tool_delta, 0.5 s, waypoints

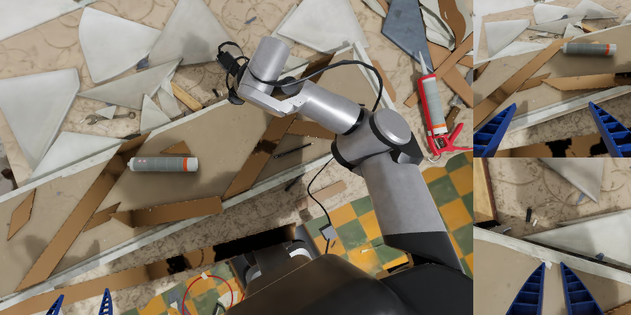R 16 666 293, -14 93 33, 73 -12 68, 21. L -363 520 -286, -11 58 81, 99 1 13, 102. Camera 795, 0 100 10, 100 0 0

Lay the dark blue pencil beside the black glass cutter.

R337610442500461456505
